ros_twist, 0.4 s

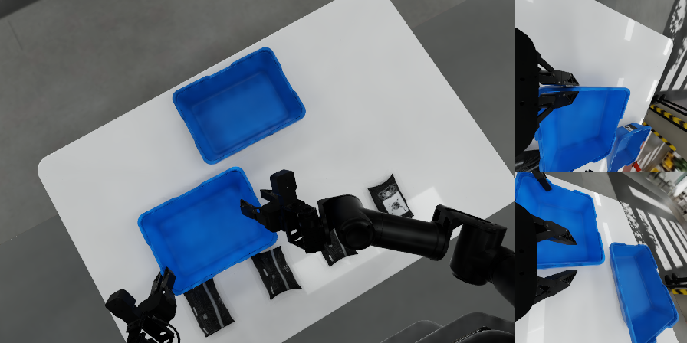R 451 80 98, 57 30 -77, -2 -93 -37, 59. L 391 375 57, 55 -30 -78, -1 -93 36, 12. Camera 365 109 1167, 13 -7 -99, -48 -87 0

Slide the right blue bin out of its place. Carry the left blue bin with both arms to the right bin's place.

right_twist: {linear: {x: 0.000, y: -0.002, z: -0.054}, angular: {x: 0.00, y: 0.00, z: 0.00}}
right_gripper: {position: 0.060}
left_twist: {linear: {x: 0.000, y: 0.000, z: 0.000}, angular: {x: 0.00, y: 0.00, z: 0.00}}
left_gripper: {position: 0.000}
